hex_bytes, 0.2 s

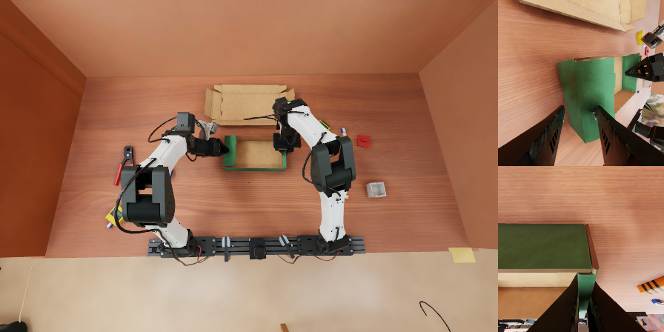R 142 849 322, 1 97 -23, 100 -2 -2, 8. L -109 818 319, 63 76 16, 77 -61 -18, 45. Camera 878, 0 95 30, 100 0 0

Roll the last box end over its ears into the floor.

8018028048007FF7F0FFF7FC85C86F935805811828
